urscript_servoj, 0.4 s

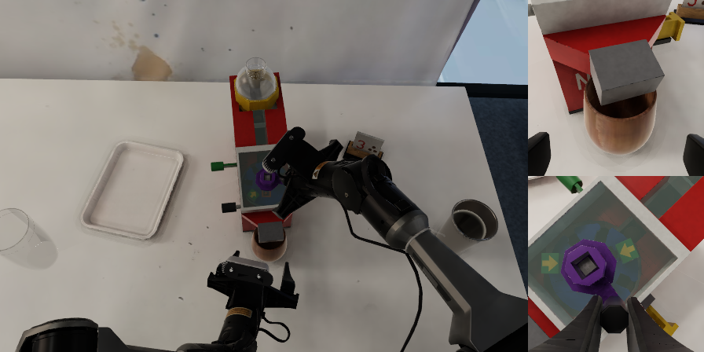R joints 24 93 -74 9 40 -31, 370 -68 209, 48 37 -79, 76 -62 18, 16. L joints -81 106 -46 -88 -53 38, 241 -17 92, 85 -19 -50, -22 -98 0, 92. Camera -5 -18 854, 50 0 -86, 2 -100 1
servoj([0.4214, 1.6155, -1.2998, 0.1628, 0.6896, -0.5446]) # right
rq_move(215) # right
servoj([-1.4068, 1.8517, -0.8051, -1.5391, -0.9197, 0.6697]) # left
rq_move(21) # left

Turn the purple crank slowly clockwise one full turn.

servoj([0.4612, 1.5953, -1.2676, 0.1186, 0.6830, -0.4864]) # right
rq_move(228) # right
rq_move(19) # left
